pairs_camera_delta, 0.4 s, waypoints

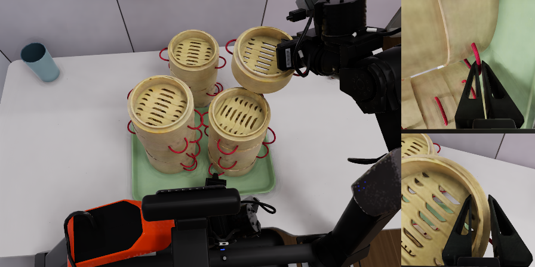R 178 -180 640, -25 -47 85, 95 -30 12, 16. L 32 113 822, 8 -59 80, -8 80 59, 4. Camera 832, -2 -41 -91

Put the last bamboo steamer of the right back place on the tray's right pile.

R: position x=-40 y=+84 z=-36 rotation rx=+1.8 ry=-1.1 rz=-0.1 grip=-16 | L: position x=+0 y=+0 z=+0 grip=-4
